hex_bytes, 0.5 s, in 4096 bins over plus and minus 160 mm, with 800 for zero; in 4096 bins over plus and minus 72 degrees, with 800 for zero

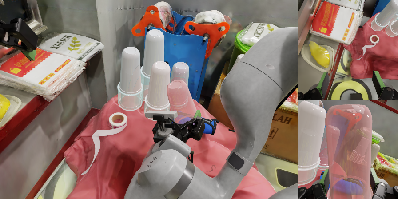R 129 531 519, 41 1 91, 84 -39 -37, 78. L -273 276 422, 1 87 49, 100 -1 -2, 87. Camera 668, 2 68 73, 100 -3 0

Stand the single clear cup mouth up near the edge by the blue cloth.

7EB83982D8037F63811D3800800800800800800012
